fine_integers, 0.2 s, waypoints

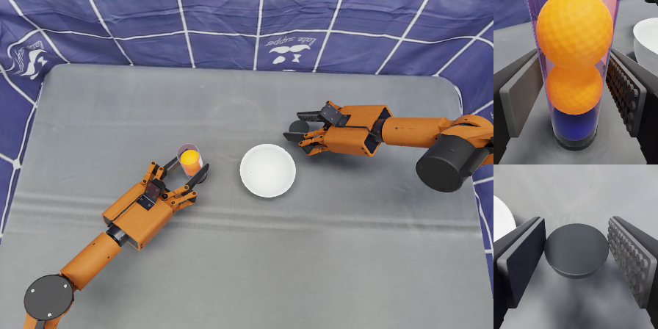R 582 -20 76, 38 56 -74, 83 -56 0, 44. L 507 187 74, 75 -56 -34, -60 -80 0, 41. Camera 285 90 723, 32 -1 -95, -1 -100 1
58186,-2023,7622,-23354,-12412,-9117,4384,50663,18749,7362,21944,-7284,15385,4095

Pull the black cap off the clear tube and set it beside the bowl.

57862,-1836,5134,-23373,-12380,-9010,3774,50728,18951,7458,21990,-7388,15439,2194
